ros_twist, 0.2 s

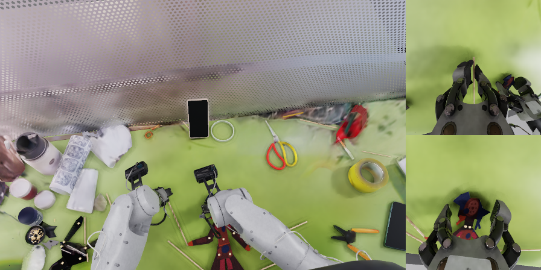R 429 -10 9, 30 6 -95, 21 -98 0, 93. L 473 155 32, 34 -22 -91, 26 -91 32, 3. Camera 193 71 1009, 44 -6 -90, -15 -99 0

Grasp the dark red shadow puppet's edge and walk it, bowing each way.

right_twist: {linear: {x: 0.000, y: 0.000, z: 0.000}, angular: {x: 0.00, y: 0.00, z: 0.00}}
right_gripper: {position: 0.093}
left_twist: {linear: {x: -0.001, y: -0.002, z: 0.013}, angular: {x: 0.00, y: 0.00, z: 0.00}}
left_gripper: {position: 0.000}
